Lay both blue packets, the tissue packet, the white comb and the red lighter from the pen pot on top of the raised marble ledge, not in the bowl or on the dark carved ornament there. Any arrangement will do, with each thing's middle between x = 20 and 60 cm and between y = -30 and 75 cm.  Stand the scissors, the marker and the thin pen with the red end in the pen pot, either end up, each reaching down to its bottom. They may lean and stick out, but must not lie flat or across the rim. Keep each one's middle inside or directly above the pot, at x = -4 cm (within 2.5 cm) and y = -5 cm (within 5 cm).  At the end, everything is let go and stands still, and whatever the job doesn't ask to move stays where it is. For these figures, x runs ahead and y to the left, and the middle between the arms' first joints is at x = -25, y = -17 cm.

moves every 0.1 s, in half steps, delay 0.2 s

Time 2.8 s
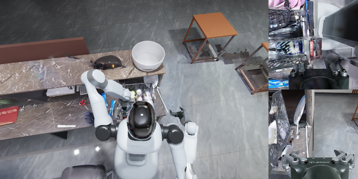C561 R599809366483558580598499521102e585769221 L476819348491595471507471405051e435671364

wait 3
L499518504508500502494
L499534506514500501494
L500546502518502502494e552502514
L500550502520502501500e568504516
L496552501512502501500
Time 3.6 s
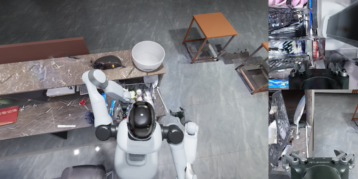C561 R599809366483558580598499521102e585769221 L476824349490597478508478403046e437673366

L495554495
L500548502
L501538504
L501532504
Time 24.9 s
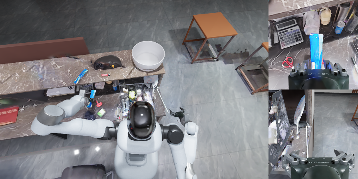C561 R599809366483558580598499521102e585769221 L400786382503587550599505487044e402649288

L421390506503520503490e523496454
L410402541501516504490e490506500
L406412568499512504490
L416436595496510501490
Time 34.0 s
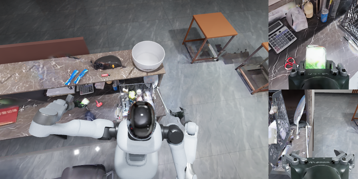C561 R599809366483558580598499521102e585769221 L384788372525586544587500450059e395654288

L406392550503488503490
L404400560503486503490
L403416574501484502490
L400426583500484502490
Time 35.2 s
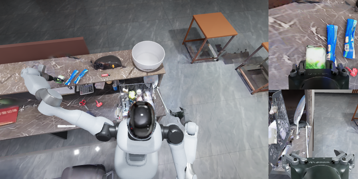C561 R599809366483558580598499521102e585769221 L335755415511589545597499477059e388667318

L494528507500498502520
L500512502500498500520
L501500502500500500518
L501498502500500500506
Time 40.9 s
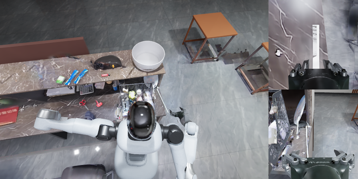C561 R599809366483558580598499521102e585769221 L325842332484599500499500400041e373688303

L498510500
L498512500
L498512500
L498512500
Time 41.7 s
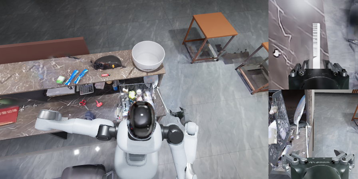C561 R599809366483558580598499521102e585769221 L324845332483599500499500400041e372691303

hold
L500502500500500500460
L500502500500500500460
L500502500500500500469
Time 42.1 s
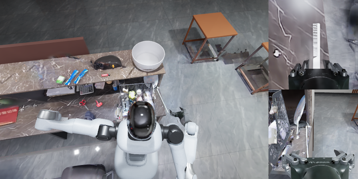C561 R599809366483558580598499521102e585769221 L324845332484599500499500400036e372691303

L500500500500500500483
L500500500500500500483
L500500500500500500483
L502480499
L504460499
L504442499
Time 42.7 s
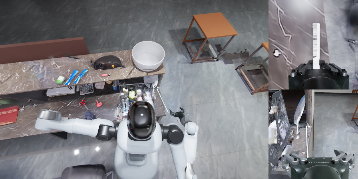C561 R599809366483558580598499521102e585769221 L324845332484599500499500400017e372690303

L509440498
L507464497
L503490497
L505502495
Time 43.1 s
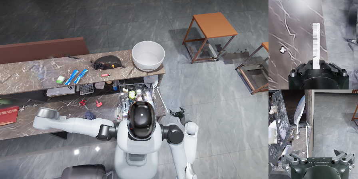C561 R599809366483558580598499521102e585769221 L324835333483599501499500400017e375683302

L503500497
hold
hold
hold
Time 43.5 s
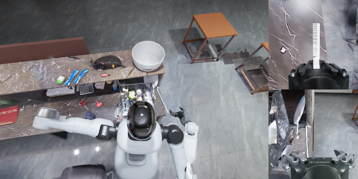C561 R599809366483558580598499521102e585769221 L325834332484599500499500400017e376681302

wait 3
L512482511
L526464522500500502490
L546438548501502504490
L564424558501504504490
L575412567501506504490
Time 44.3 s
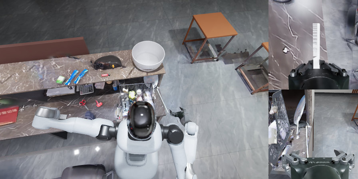C561 R599809366483558580598499521102e585769221 L328829334482598499500499400017e378677302

L579408566499504504490
L580406570499504506490
L580406570501506506490e551440502
L581406568501506504490e553444502
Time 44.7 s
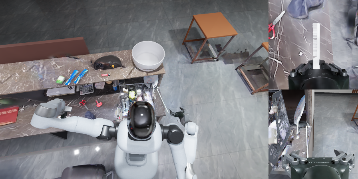C561 R599809366483558580598499521102e585769221 L341810346478597499499498400017e386664300

L577406565499506506490
L577406567499506506490
L576406569499506506490
L573410575499504504490
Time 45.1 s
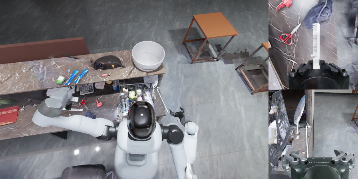C561 R599809366483558580598499521102e585769221 L356791359474596499496498400017e396653300

L573414581501506502490
L572420589501506502490
L573424593502506500490
L570432603502508499490e514500546
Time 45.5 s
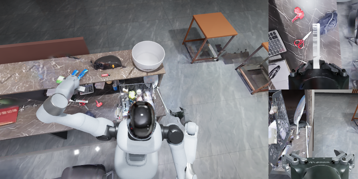C561 R599809366483558580598499521102e585769221 L372773374472596498494497400017e405647303

L569438609503508497490e511506556
L572450613502506492490
L569454617502508492490
L566462622504508491490
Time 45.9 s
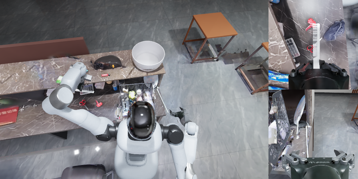C561 R599809366483558580598499521102e585769221 L389759395475597499489496401017e410647315

L565466624505508489490
L552498603502506490490
L541526586504504493490
L522546546
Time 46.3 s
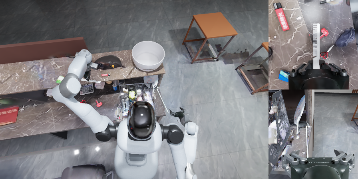C561 R599809366483558580598499521102e585769221 L401754415482598501484498401017e414649328

L509548523
L503528507500502500524
L502512500500502500524
L501500502500500500521
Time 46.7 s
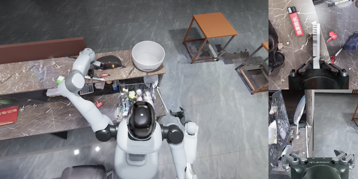C561 R599809366483558580598499521102e585769221 L404762423484599503482500402018e416654337

L501500502500500498507
hold
L503500503
L503500503
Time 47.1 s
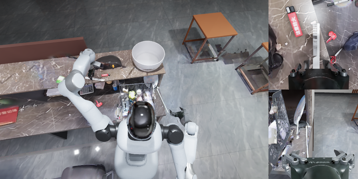C561 R599809366483558580598499521102e585769221 L404763423484599502482499402040e415654338

hold
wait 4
L500476500
L502454499
L498446475511484490500
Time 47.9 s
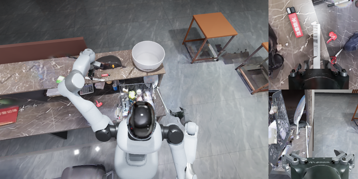C561 R599809366483558580598499521102e585769221 L405762423485599502482499402040e414654336

L494452447519466480500
L478492419523454473500
L480528411523452471500
L477550406521448470500
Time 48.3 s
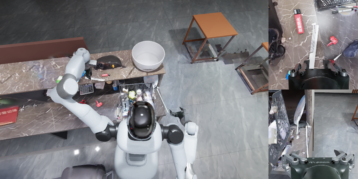C561 R599809366483558580598499521102e585769221 L404752417493599511499511401040e408651323

L480550411521446470500
L476556418519444470500
L474564426517444471500
L470572437514442475500
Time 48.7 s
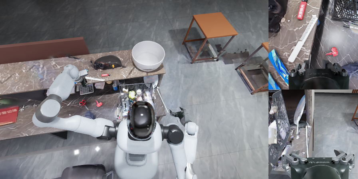C561 R599809366483558580598499521102e585769221 L397760402506595530541525412040e393657295

L465574447510440476500
L463582458505438477500e495514468
L460584470503438480500e499504496
L454588477498438483490
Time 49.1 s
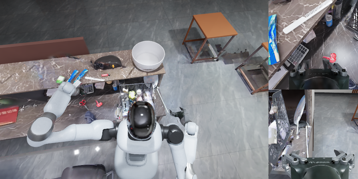C561 R599809366483558580598499521102e585769221 L389775392507589544582520447040e385667278

L454592487493440484490
L455590498492440484493e475522556
L450588505491440486500e480518569
L447588508491440488500
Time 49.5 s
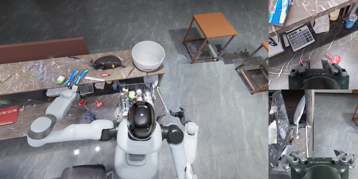C561 R599809366483558580598499521102e585769221 L380790390499590543598510483032e381672281

L448588510493442486500
L448586510493442486500e471558555
L444586511493440486500e473562555
L446582512493444488500
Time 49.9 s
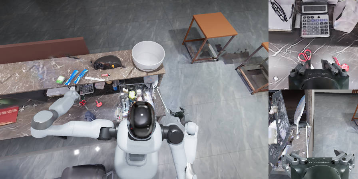C561 R599809366483558580598499521102e585769221 L370811391491593534595497531031e375683294

L448580510493448488500
L458558511496462491500
L465540508497474495500
L480518508499486498500
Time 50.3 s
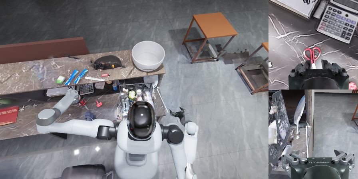C561 R599809366483558580598499521102e585769221 L362825392489596526579493560031e370696300

L493506504
hold
hold
hold
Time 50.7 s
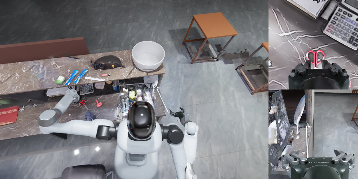C561 R599809366483558580598499521102e585769221 L358829394488596524574492567031e368703301

L500524500
L500546502
L500560502
L494558509
L491548510
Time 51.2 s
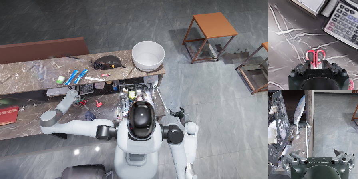C561 R599809366483558580598499521102e585769221 L359835394489596524574492567031e368709301

L492538508
L492516508501498502468
L497504505502498500468
L499498504500500500479
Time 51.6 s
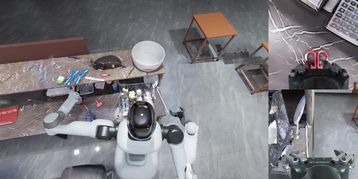C561 R599809366483558580598499521102e585769221 L358844395488596524574492567026e367719302

L501498502500500500485
L500498502502500500485
L500498502502500500485
L501484494
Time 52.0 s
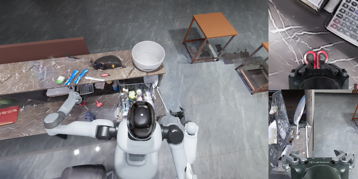C561 R599809366483558580598499521102e585769221 L358844396488596524573492568016e367720302

L504468493
L502446492
L507436489
L506460493
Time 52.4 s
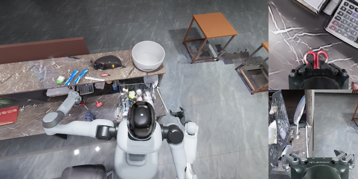C561 R599809366483558580598499521102e585769221 L358838395488596525573492568016e367713301

L504488499
L505504497
hold
hold
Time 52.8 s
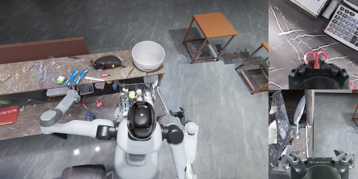C561 R599809366483558580598499521102e585769221 L358833394488596525573492568016e368706301

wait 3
L518490494503508497490
L538480488508516494490
L563466476512528491490
L586460467516538485490
L597454461518544484490
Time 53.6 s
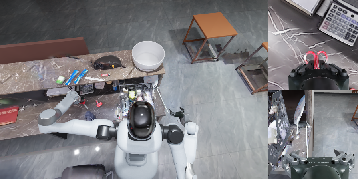C561 R599809366483558580598499521102e585769221 L364830393493595530578486561016e370698301

L602454458521544482490
L606454459521544482490e530434486
L604454459521544482490e525448489
L602454458521544482490
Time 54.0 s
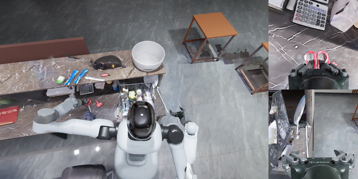C561 R599809366483558580598499521102e585769221 L383820386516589543590469530016e375682298

L602456458521544482490
L603458463522544485490
L603460463524542485490
L606464461524542485490
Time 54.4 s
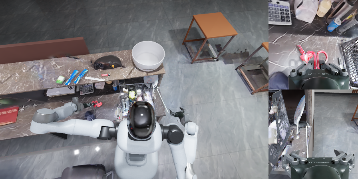C561 R599809366483558580598499521102e585769221 L405811379541578547590456494016e379675295

L608466460524544487490
L610470462526544488490
L610472462526542486490
L610478460528542486490
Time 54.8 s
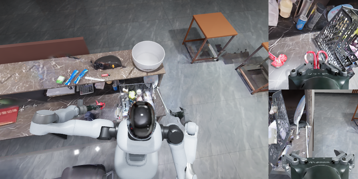C561 R599809366483558580598499521102e585769221 L426804371562565543578453458016e378675294

L610480460529544488490
L612482459527544488490e483536519
L613482463529542488490e481542520
L612488461531542491490
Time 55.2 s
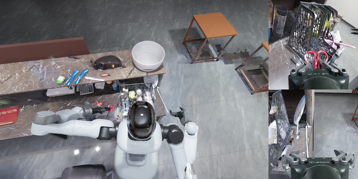C561 R599809366483558580598499521102e585769221 L448800362579552532556459428016e375682295

L612488461531542489490
L612486463531542489490
L612486463531542489490
L607494466529538490490
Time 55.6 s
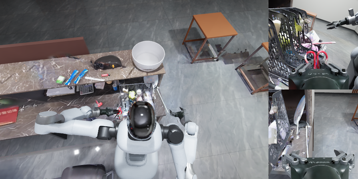C561 R599809366483558580598499521102e585769221 L471798353590541515527475407016e371694298

L601502470527536490490
L561532484516520493490
L523560499507506497490
L499582506
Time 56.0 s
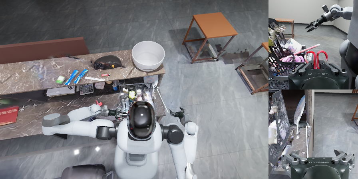C561 R599809366483558580598499521102e585769221 L493800344594533496498493400016e367716301

L499582506
L497572505
L497562505
L497534505500498500515e506534493
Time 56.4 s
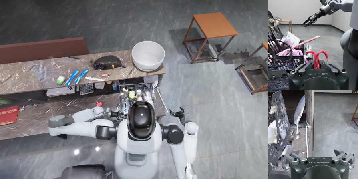C561 R599809366483558580598499521102e585769221 L493815344594534496498494400016e368730302

L497512503500498500515e502516492
L499500506500500500513
L499500504
L501500506
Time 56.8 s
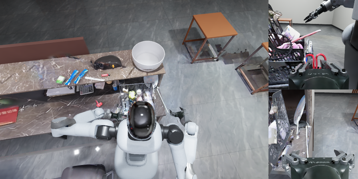C561 R599809366483558580598499521102e585769221 L493819344594534496498493400027e369735302

L501500506
L499500506
hold
hold
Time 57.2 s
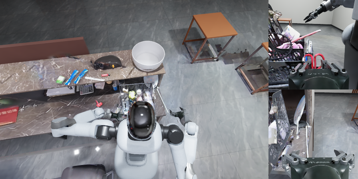C561 R599809366483558580598499521102e585769221 L493819345594534496498493400029e369735302

hold
hold
L480488499
L461474501
L430470516494482507500
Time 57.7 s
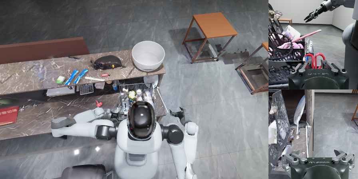C561 R599809366483558580598499521102e585769221 L492819345594534496498493400029e368733302

L415470529487466511500
L420488533479452520500
L438502537474442523500
L452508530470440522500
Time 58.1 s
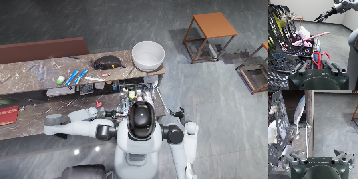C561 R599809366483558580598499521102e585769221 L477813352591539511517488402029e367714302

L458510529468442521500
L466514529466444523500
L472516530465446525500e513462507
L479516530465448525500e503490505
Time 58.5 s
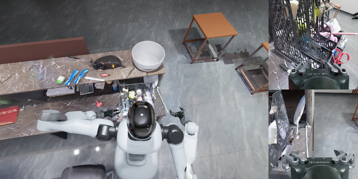C561 R599809366483558580598499521102e585769221 L465816362571559538561476424029e370696303

L483518529463450524500
L489520530462450524500
L492520535462452524500
L499518533464458520500
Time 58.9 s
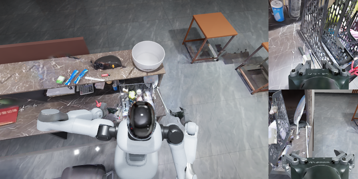C561 R599809366483558580598499521102e585769221 L457823369536585540592476469029e370705303

L498518536469462517500
L497518532474468514500
L497518528477472511500
L496512516488486507500
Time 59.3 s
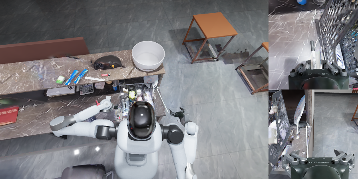C561 R599809366483558580598499521102e585769221 L456827373516595526599485498029e369737303

L496506507e503502515
L496504499e495484505
L497502497
L497502497
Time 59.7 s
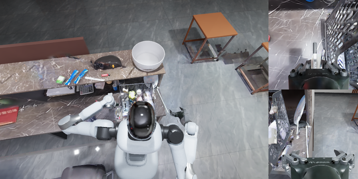C561 R599809366483558580598499521102e585769221 L456828376510597520599488507029e374752308

L497502497
hold
hold
hold
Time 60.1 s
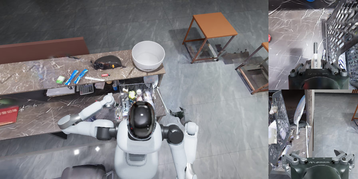C561 R599809366483558580598499521102e585769221 L455829376509598520599489508029e374751309

L502524500500498500500
L505546503
L508562500496496499500
L505564503e507514512
L503554505e505502514
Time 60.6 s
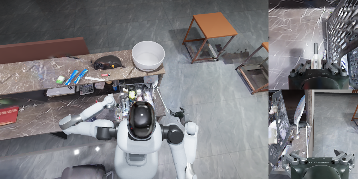C561 R599809366483558580598499521102e585769221 L456834377509597520599489508029e375753309

L498542508
L501522506500498500470
L502508500500500500470
L502502500500500500480
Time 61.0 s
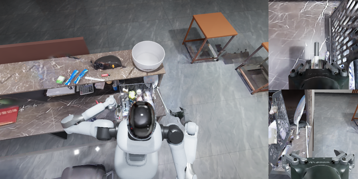C561 R599809366483558580598499521102e585769221 L457844378509598520599489510025e377756310

L502502499500500500489
L502502499500500498489
L500500498500500500489
L499484496
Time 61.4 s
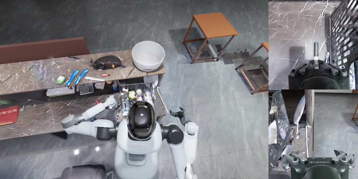C561 R599809366483558580598499521102e585769221 L457844378509598520599489510012e377756311

L497466495
L498442500e482456506
L496430499e480448508
L498456500
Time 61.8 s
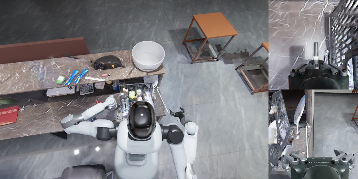C561 R599809366483558580598499521102e585769221 L457840376509598519599489510012e376754311

L502484500
L500496502
L500496502
L499498504
